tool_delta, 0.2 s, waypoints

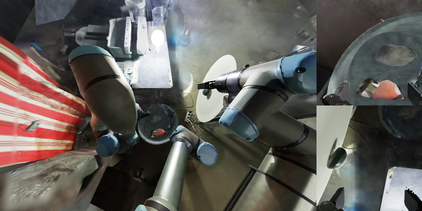R 256 414 240, -5 90 44, -99 0 -12, 87. L -140 861 141, 12 99 -8, 91 -8 41, 88. Camera 1216, 0 95 30, 100 0 0

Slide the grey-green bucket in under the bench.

R538553542498504488500 L536490431489498472500
